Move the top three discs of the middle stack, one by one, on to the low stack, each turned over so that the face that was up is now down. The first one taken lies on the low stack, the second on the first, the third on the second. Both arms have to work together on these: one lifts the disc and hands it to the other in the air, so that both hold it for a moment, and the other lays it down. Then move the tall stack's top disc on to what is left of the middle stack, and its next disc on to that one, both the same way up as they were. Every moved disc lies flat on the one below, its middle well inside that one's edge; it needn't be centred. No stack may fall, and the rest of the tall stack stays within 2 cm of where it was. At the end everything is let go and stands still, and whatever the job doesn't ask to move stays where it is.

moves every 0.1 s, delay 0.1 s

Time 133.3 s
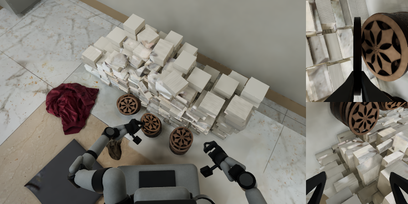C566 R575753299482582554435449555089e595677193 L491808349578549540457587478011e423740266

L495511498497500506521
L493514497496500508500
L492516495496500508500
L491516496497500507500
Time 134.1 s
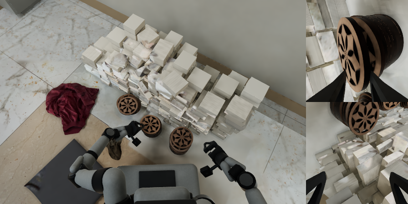C566 R575753299482582554435449555089e595677193 L488816347571561536446579471033e423740267

L489511495498500505500
L487508493499500504500
L487507493499500504500
L487500494499500503500
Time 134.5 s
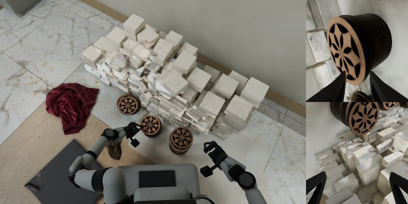C566 R575753299482582554435449555089e595677193 L484819345568565535443576469033e422740266

L491493494
L491490494
L491493497
L493492499
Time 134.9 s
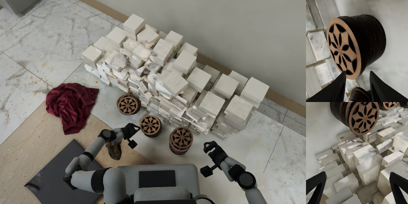C566 R575753299482582554435449555089e595677193 L481817343568565534442576470033e419736264

L495489498
L495486498
L494487499
L494488499
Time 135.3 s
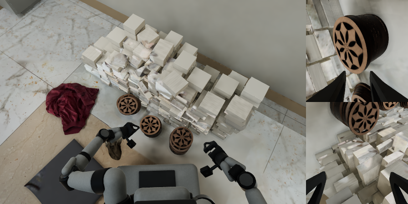C566 R575753299482582554435449555089e595677193 L480811343568565534442576470033e417733263

L495488498
L495492499
L495492499499500502540
L496490498499500502540
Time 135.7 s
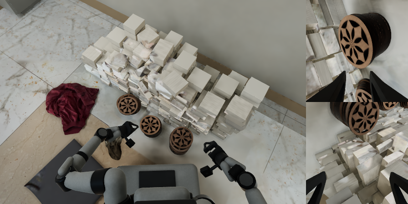C566 R575753299482582554435449555089e595677193 L479807342567565534442576470040e415729263

L496486498499500501540
L495486498499499501523
L494488497499499502512
L495490497
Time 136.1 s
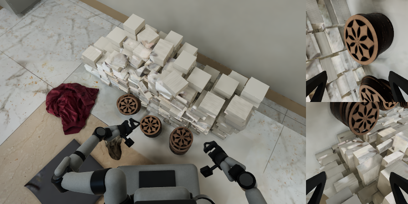C566 R575753299482582554435449555089e595677193 L478801342568565534442576470088e413725262

L494489498
L494488498
L496492499
L497498500
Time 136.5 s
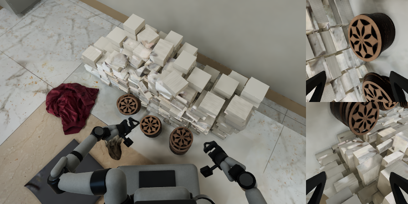C566 R575753299482582554435449555089e595677193 L477796341567566534442575470089e411720261

L498502499
L499503498
L498503498
L499503498
L499501500
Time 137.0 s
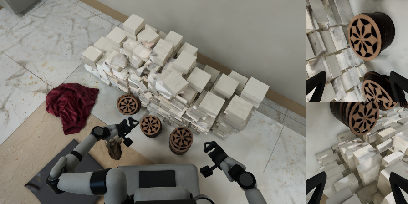C566 R575753299482582554435449555089e595677193 L477796341567566534441575470089e411720261

hold
hold
hold
hold
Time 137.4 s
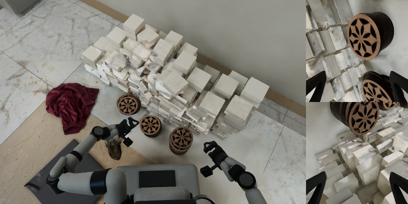C566 R575753299482582554435449555089e595677193 L477796341566567534441575469089e411720261

hold
hold
hold
hold
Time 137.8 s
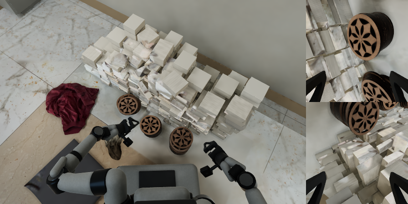C566 R575753299482582554435449555089e595677193 L477796341566567534441574469089e411720261

hold
hold
hold
hold
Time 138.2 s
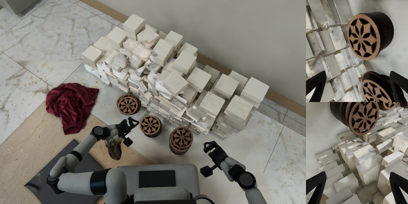C566 R575753299482582554435449555089e595677193 L477796341566567534441574469089e411720261

hold
hold
hold
hold
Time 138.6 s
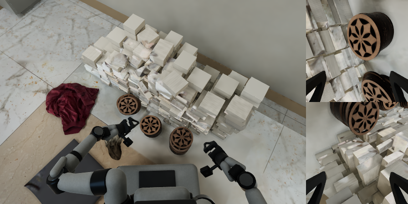C566 R575753299482582554435449555089e595677193 L477796341566567534441574469089e411720261

done
